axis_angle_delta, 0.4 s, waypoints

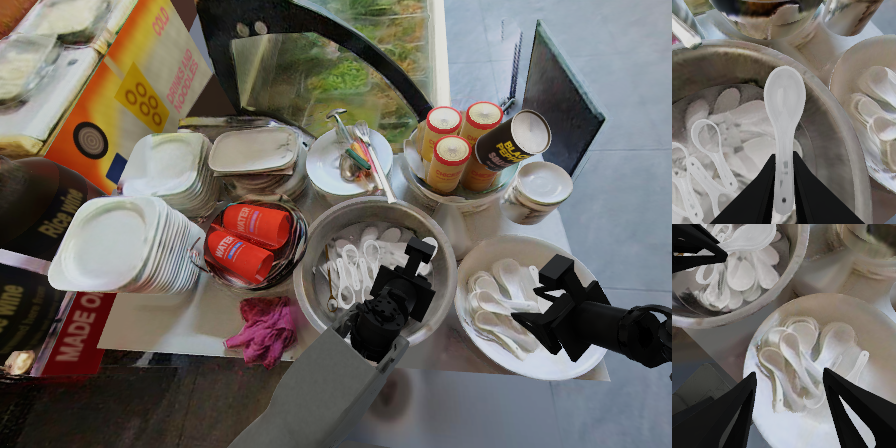R 592 -157 181, 36 43 -83, 71 -70 -6, 60. L 642 34 140, 60 -31 -74, -42 -91 4, 15. Base. Camera 467 89 737, 42 17 -89, 11 -98 -14

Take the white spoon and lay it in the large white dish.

right position: 1.5 2.6 1.2; rotation: 0.22 -0.17 0.96 11.4; gripper: 6.1
left position: -0.1 0.8 1.0; rotation: -0.02 -0.08 -1.00 16.2; gripper: 0.8
